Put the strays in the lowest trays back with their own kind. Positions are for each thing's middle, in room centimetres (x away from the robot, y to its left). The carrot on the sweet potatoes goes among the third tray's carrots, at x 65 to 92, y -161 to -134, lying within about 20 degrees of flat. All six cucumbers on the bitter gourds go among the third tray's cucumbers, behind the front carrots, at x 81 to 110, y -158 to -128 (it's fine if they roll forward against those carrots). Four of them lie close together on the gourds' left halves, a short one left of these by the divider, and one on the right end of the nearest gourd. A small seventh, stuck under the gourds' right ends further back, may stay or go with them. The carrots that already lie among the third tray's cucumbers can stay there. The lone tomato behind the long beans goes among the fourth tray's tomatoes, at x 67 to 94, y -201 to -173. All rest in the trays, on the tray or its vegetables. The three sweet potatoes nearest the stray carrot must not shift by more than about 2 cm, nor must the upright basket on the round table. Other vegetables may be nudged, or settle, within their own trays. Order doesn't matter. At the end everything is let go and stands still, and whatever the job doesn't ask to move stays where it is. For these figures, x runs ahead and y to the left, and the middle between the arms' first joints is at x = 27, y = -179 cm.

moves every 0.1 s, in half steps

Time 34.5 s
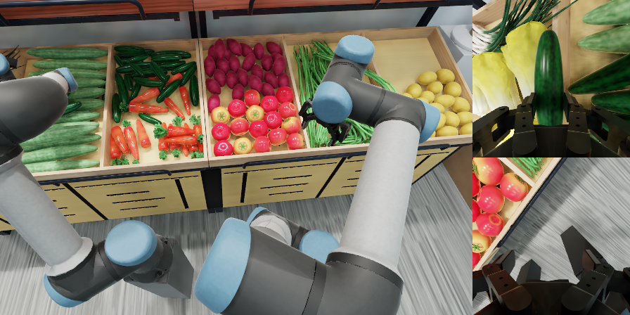C558 R562667371500600496572498430085 L280691435442573536581554522034

L499468494518500502490
L499470494518500502490
L500468496518500504490
L500458493526500504490
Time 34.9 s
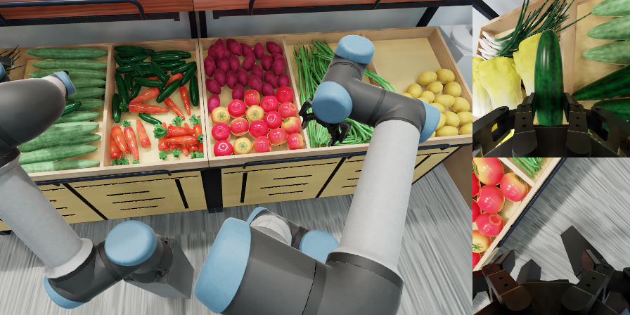C558 R562667371500600496572498430085 L280686434441568544581552529034

L500470496517500503490
L500482496509500501490
L501492498
L499492497
L499492497
L499492497
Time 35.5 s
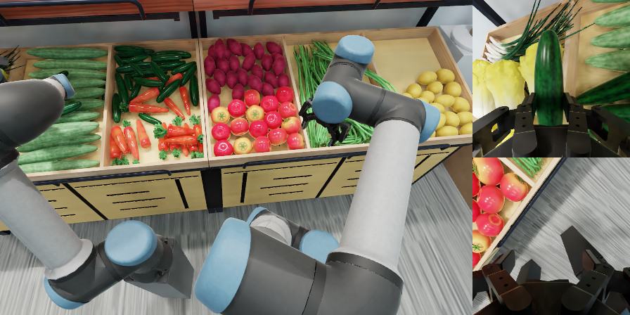C558 R562667371500600496572498430085 L280684434441565547580550531034

L501494498
hold
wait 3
L510500506499502502490
L535502524496512502490
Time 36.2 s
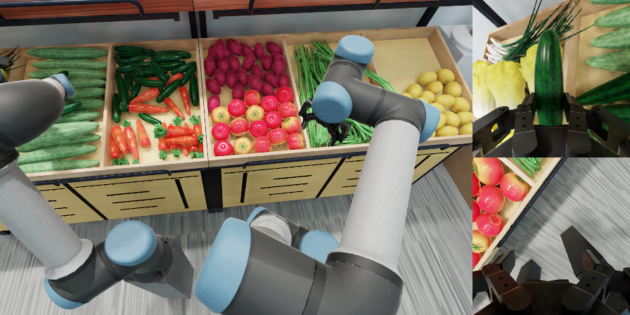C558 R562667371500600496572498430085 L280683434441565548580551531034

L577502547490526505490
L620504572485542509490
L661506585480554513490
L695510595480566518490
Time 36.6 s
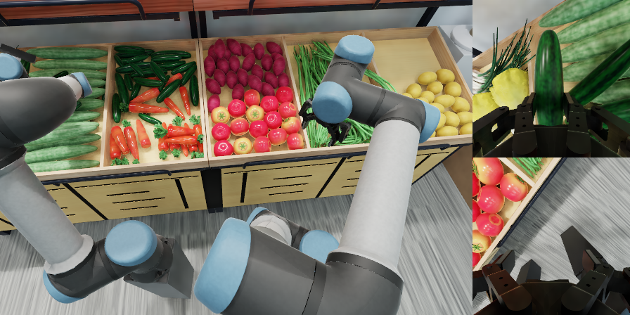C558 R562667371500600496572498430085 L303684446450566556582558504034

L725510592477574521490
L749512583477580526490
L763512568478584529490
L770514549481588531490
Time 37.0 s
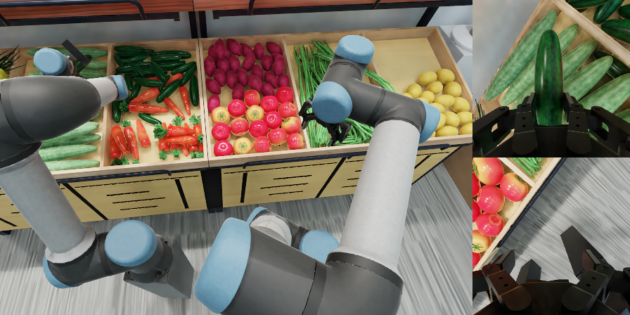C558 R562667371500600496572498430085 L341686459468568565566566464034

L772514531483592532490
L767516509486590531490
L754516492490586531490
L732516474494582529490
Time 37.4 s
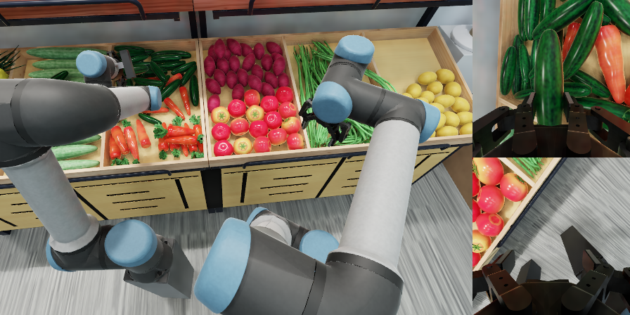C558 R562667371500600496572498430085 L394689462496571570516570430033

L705514464497574528490
L675512460497566524490
L643512462500554519490
L605510466501542514490
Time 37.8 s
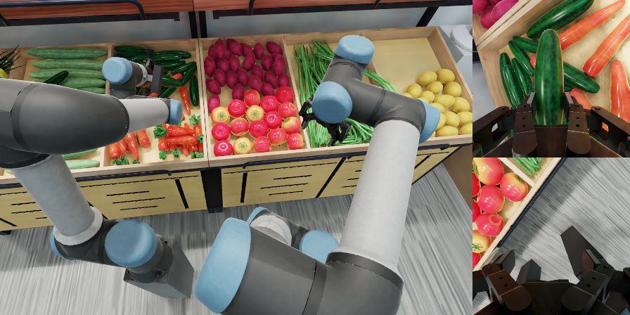C558 R562667371500600496572498430085 L424691455513572568478569431033

L566506477501524510490
L530502490500510504490
L509502496
hold
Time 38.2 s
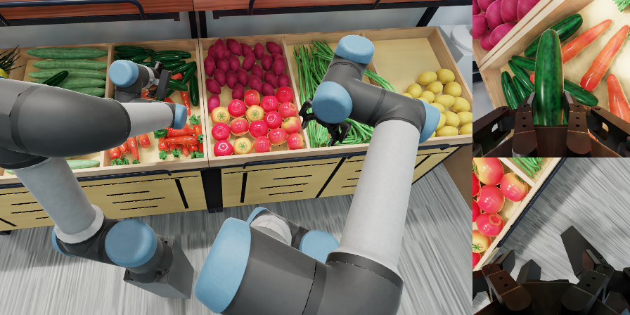C558 R562667371500600496572498430085 L430691453516573567471568433033

hold
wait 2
L502514501494502499490
L501526498486502496490
L501536498483504494490
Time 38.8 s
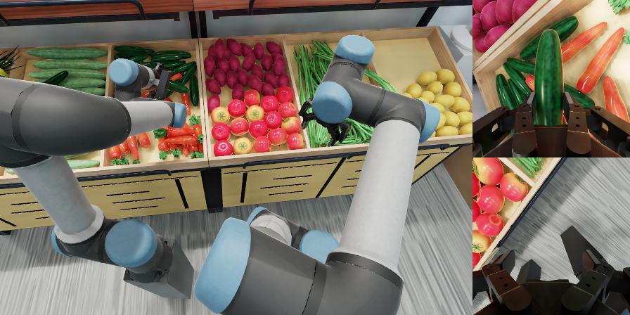C558 R562667371500600496572498430085 L430694452518576563471565430033

L499536497481502493490
L498532499484502495490
L497530501486502496490
L497532501489502498490
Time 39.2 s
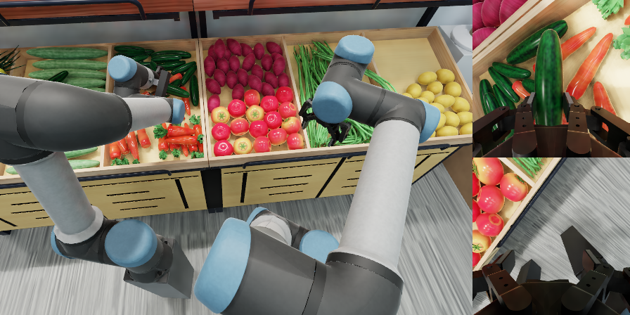C558 R562667371500600496572498430085 L430700452521581555472559424033

L499532502489502498490
L500530500490502496490
L500528500490502496490
L498526499492500498490
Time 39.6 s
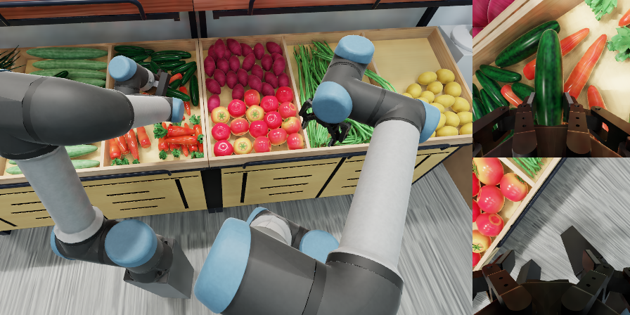C558 R562667371500600496572498430085 L430704452523583551472556422033

L497524501494500499490
L497516501
L499512502
L499508502
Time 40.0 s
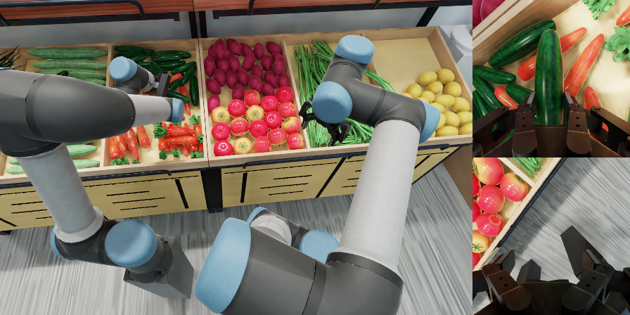C558 R562667371500600496572498430085 L430707451524584549473554420033

L499508502497500501516
L499506502497500501516
L499504502500500500516
L499504502500500500508
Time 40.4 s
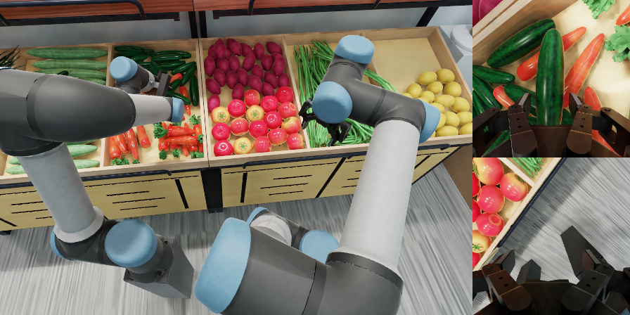C558 R562667371500600496572498430085 L430707452524584549473554420049

hold
hold
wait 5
L497490493
L494480487
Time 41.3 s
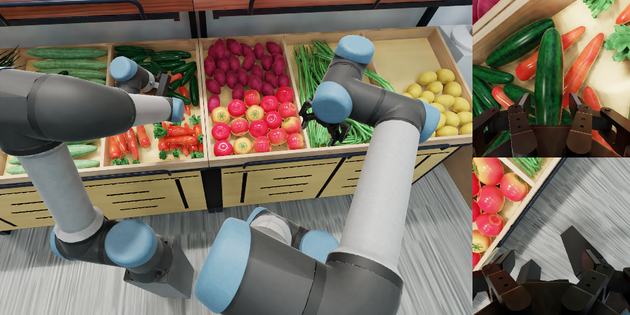C558 R562667371500600496572498430085 L430707451523585548473553420049

L492470483
L492470483
L494476487
L498486492
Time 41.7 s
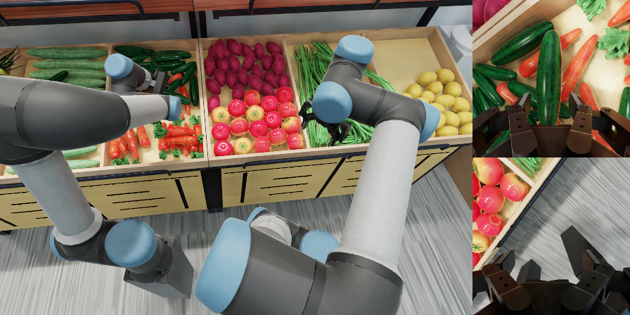C558 R562667371500600496572498430085 L428703449523585548473553420049

L500494496
hold
hold
hold
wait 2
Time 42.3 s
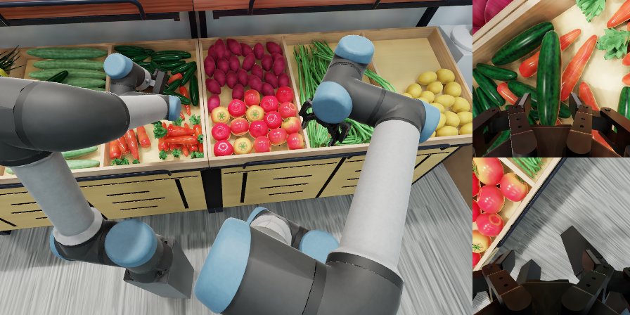C558 R562667371500600496572498430085 L428703449523585548473553420049

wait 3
L485500502500498500500
L441496504500492500500
L380492504499484497500
L316490497498476496500
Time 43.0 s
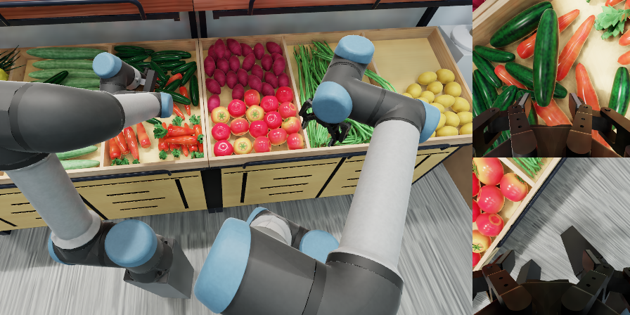C558 R562667371500600496572498430085 L419702449522584549476553419049

L268488484499468494500
L232486462499464494500
L216482435499460494500
L214480408500460493500
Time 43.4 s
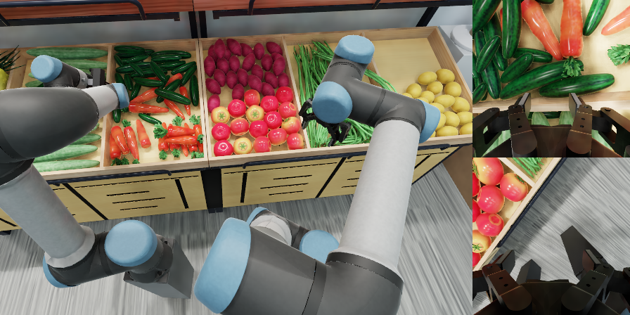C558 R562667371500600496572498430085 L368698440513584552499553415049

L227480386501462494500
L255482375501464494500
L296484377502470497500
L346488396502476497500
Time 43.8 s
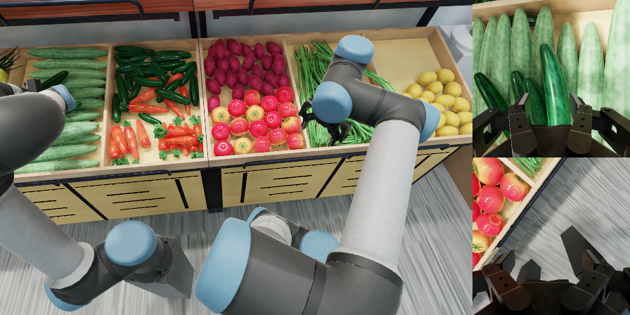C558 R562667371500600496572498430085 L326694419504583555519554418049

L403494429501486498500
L456498468501492498500
L487502494
L496502502
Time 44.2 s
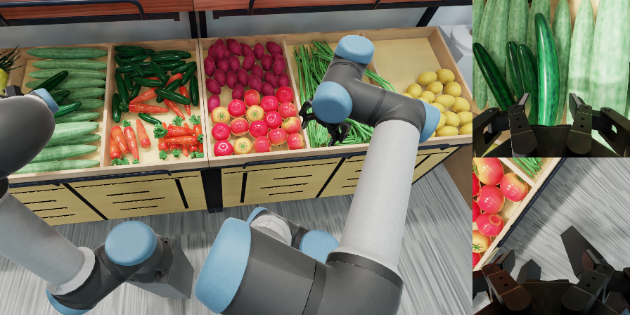C558 R562667371500600496572498430085 L318694412502583556523554419049

L497504501
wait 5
L502510508497500501500
L502518515
L505526522496498500500
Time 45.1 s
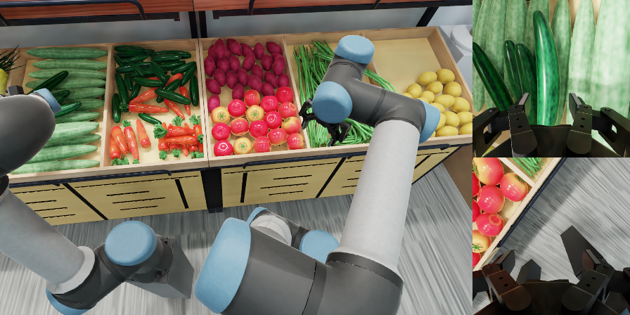C558 R562667371500600496572498430085 L318696414502584555524553419049

L505526522496496500500
L507526523494496501500
L505522519
L504522517
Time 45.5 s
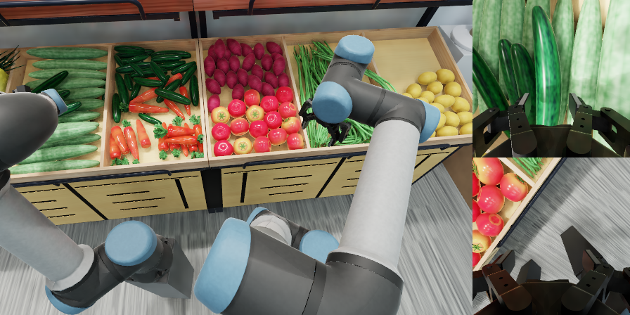C558 R562667371500600496572498430085 L319700417500585553525551418049

L503524518
L504528521
L504530521498498499500
L503528518
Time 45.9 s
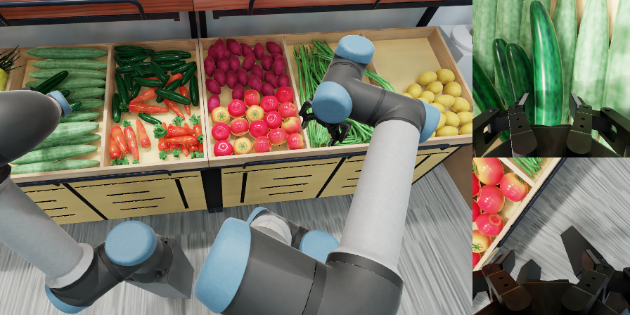C558 R562667371500600496572498430085 L319705420500585552525551418049

L501524517
L502516513
L502510508
L502504504499500502468
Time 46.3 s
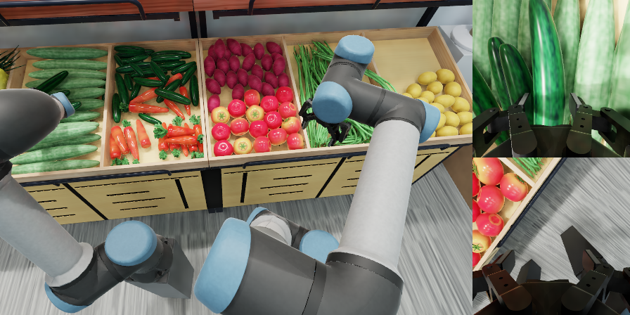C558 R562667371500600496572498430085 L319708422500585552526551418048

L502502504499500502468
L503502502499500502470
L503502502498500499480
L502502501498500499480
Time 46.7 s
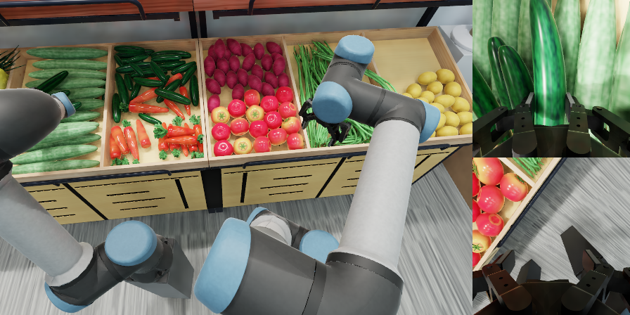C558 R562667371500600496572498430085 L319708422500585552526550417036

L503502499498500499480
hold
hold
hold
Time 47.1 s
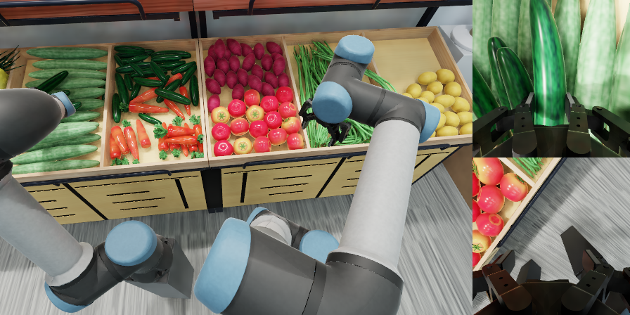C558 R562667371500600496572498430085 L319708422499586552526550417036

hold
L502490501
L502478501
L502466501
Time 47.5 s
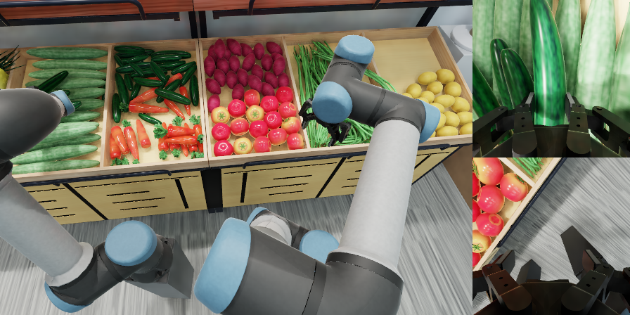C558 R562667371500600496572498430085 L319706422500586551526550417036

L500462500
L500460500
L497460501
L497458501
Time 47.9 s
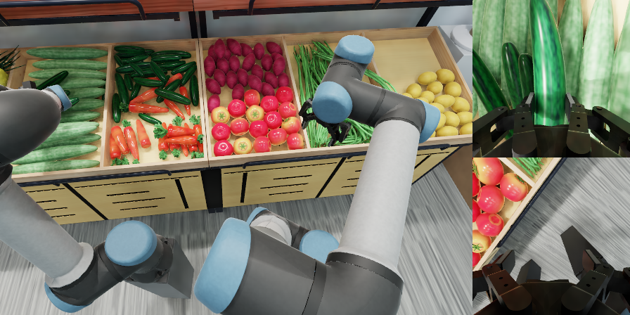C558 R562667371500600496572498430085 L320701422500586551526549417036

L496468502
L497466501
L497464501
L497456501
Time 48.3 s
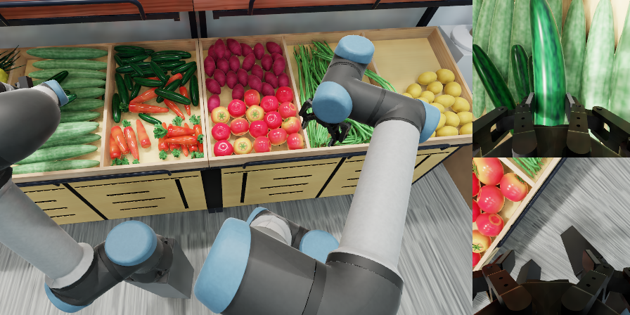C558 R562667371500600496572498430085 L320696422500586551526549417036

L497458501
L497458501
L497456501
L497456501
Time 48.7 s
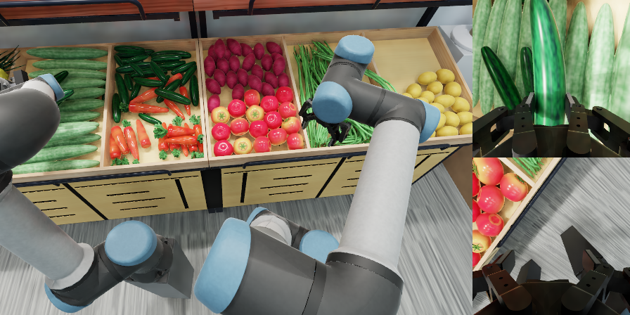C558 R562667371500600496572498430085 L320690422500586551526549417036

L497466501
L497480501
L497488501
L497490501
L497490501
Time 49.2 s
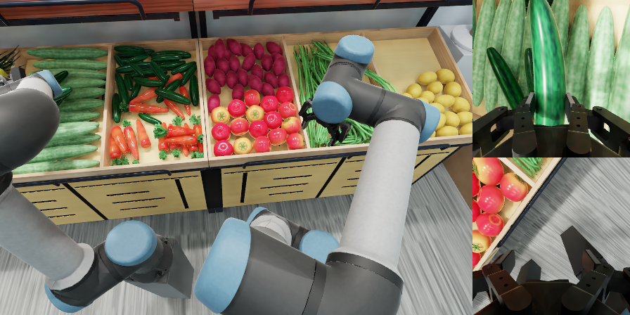C558 R562667371500600496572498430085 L320688422500586551526549417036

L497490501
L497494501
L498496499
hold
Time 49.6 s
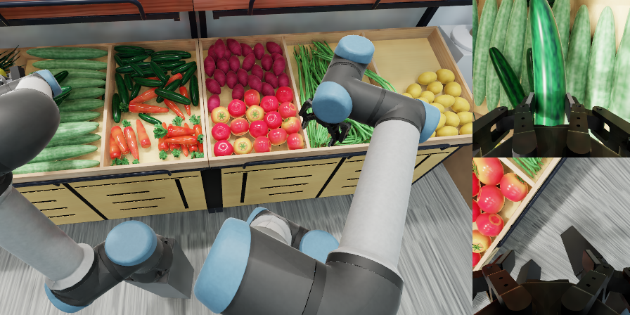C558 R562667371500600496572498430085 L319687422500586551526550417036

hold
hold
hold
L515502509502504501490
L556510535501512503490
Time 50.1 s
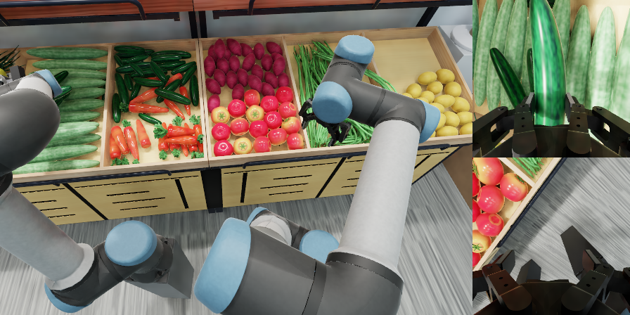C558 R562667371500600496572498430085 L321687423500586552524550417036

L619520566501524506490
L684528590502536508490
L733534594505544510490
L767538585507550511490
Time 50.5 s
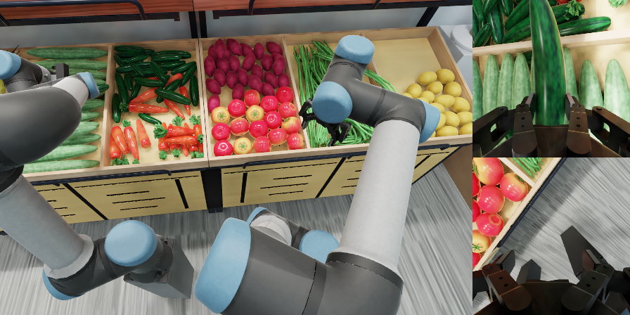C558 R562667371500600496572498430085 L347691437506585553507552415036

L781540563507552511490
L779538538508554510490
L760534512506550509490
L722528494507544507490
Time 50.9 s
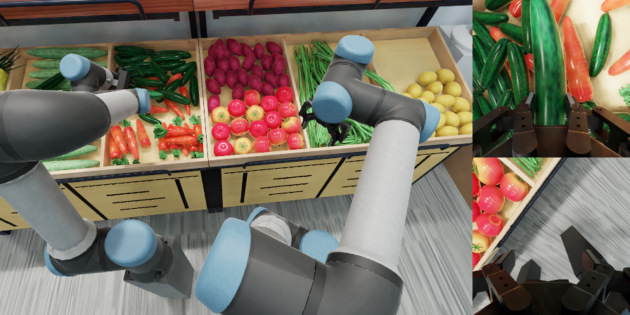C558 R562667371500600496572498430085 L402698445519583553473556422036

L672522484506534506490
L608514484505522503490
L550508491501510503490
L512502496
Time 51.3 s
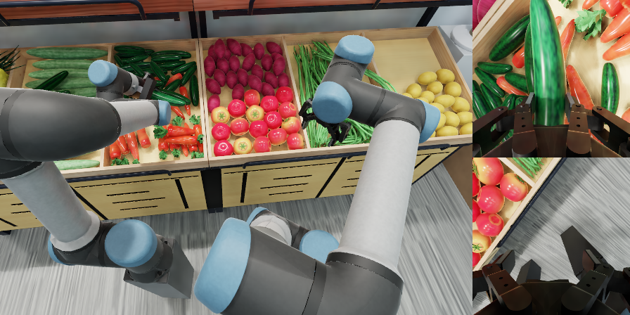C558 R562667371500600496572498430085 L420700443524582552462557427036

hold
hold
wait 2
L501514498
L501526498
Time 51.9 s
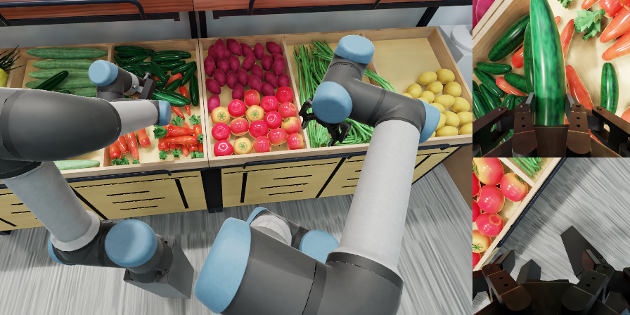C558 R562667371500600496572498430085 L420701443524582552462557427036

L501536498
L500536500499502502490
L500538500
L500538500497504501490
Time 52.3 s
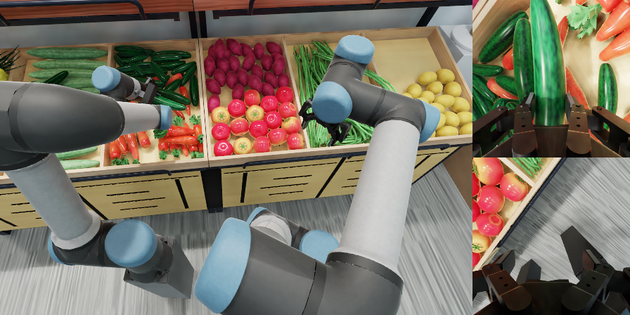C558 R562667371500600496572498430085 L420707443524582551461557427036

L501534498
L501524498
L501516498
L501512498499500502514
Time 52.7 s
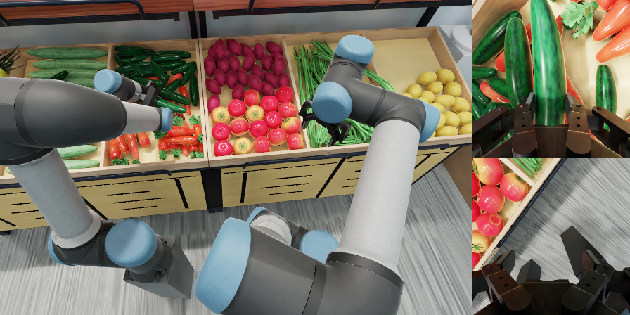C558 R562667371500600496572498430085 L420710443524583551460556427036

L499510497499500502514
L500506500499500502514
L500506500498500499507
L501506498
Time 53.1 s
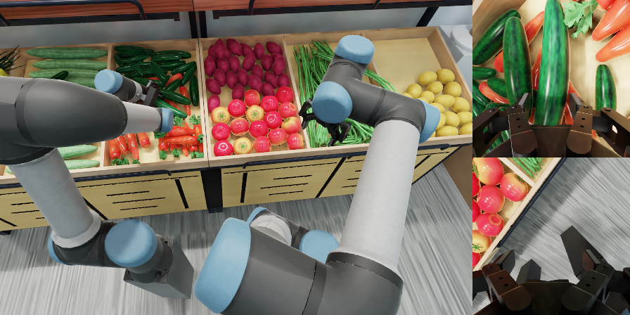C558 R562667371500600496572498430085 L420710443524583551460556427049

L499506497
hold
hold
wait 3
L499490494
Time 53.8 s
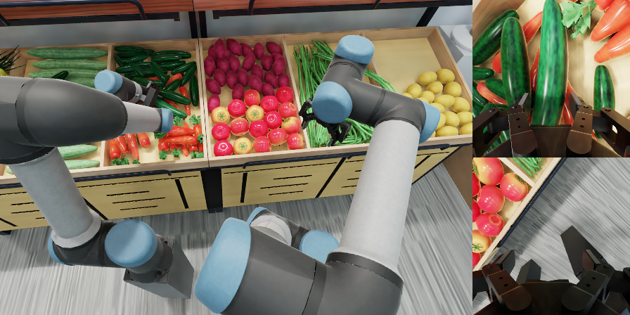C558 R562667371500600496572498430085 L420711443524583550460556427049

L496480488
L494472482
L493470481
L495478485
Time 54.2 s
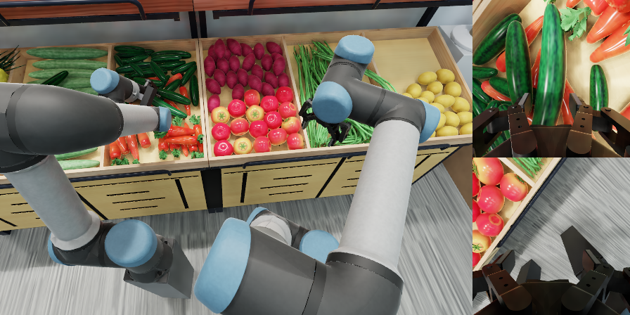C558 R562667371500600496572498430085 L419707440524583550460556427049

L497478486
L501476484
L501470479
L500470477
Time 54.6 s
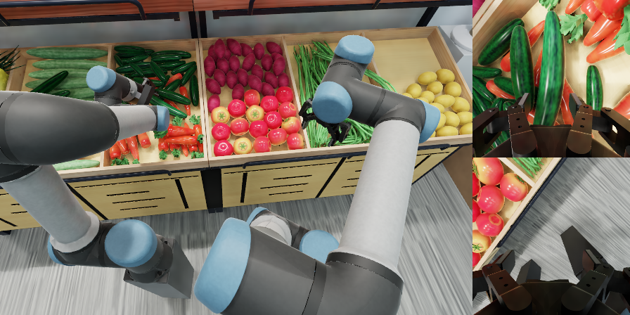C558 R562667371500600496572498430085 L419703437524583550460556427049

L501478484
L501488491
L501496498
hold
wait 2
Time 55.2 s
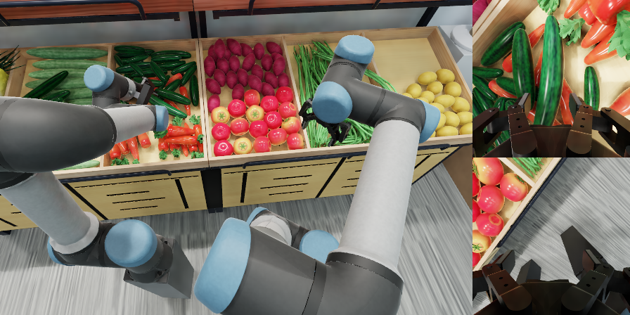C558 R562667371500600496572498430085 L419701436524583550460556427049

hold
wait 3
L485500505500498500500
L444498519494490499500
L380496539489480495500
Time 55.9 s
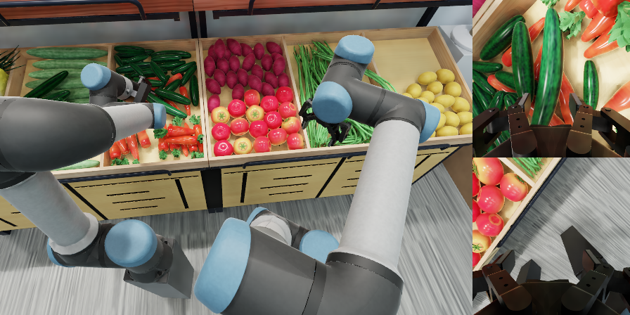C558 R562667371500600496572498430085 L413700438523584549463554425049

L312494549482470491500
L256494542481462486500
L214492519480456483500
L187490486480452479500
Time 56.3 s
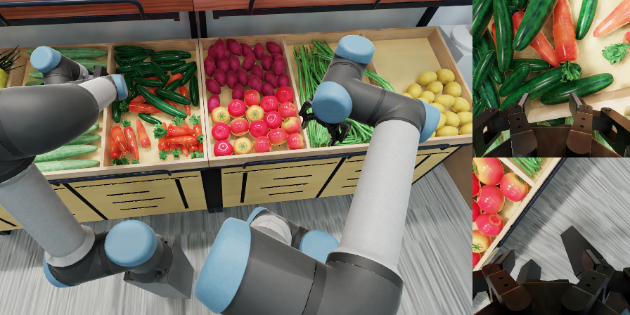C558 R562667371500600496572498430085 L370698444519588544487547413049

L294494479487470487500
L298492458489470484500
L295492437491470485500
L238488407490460478500
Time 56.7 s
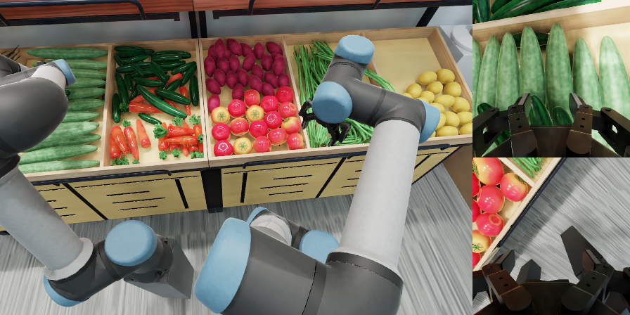C558 R562667371500600496572498430085 L329696435520589541511540409049

L300494409494470482500
L373496436497480489500
L442500469498492496500
L484502492
